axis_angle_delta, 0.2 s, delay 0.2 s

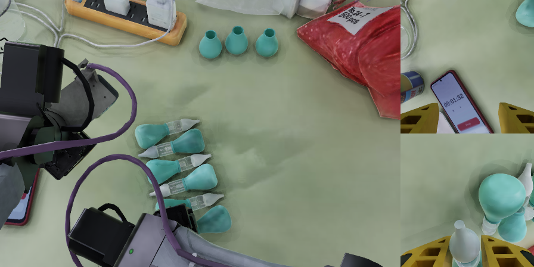R 223 24 46, 42 -20 -89, 90 24 37, 20. L 352 194 139, 44 5 -90, -64 -68 -35, 48. Camera 58 10 801, 39 -2 -92, -4 -100 0

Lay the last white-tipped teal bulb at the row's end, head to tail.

right position: 0.5 -0.5 -0.4; rotation: -0.79 -0.20 -0.57 2.1; gripper: 1.5
left position: 0.0 0.0 -0.1; rotation: -0.01 1.00 0.10 0.2; gripper: 4.8
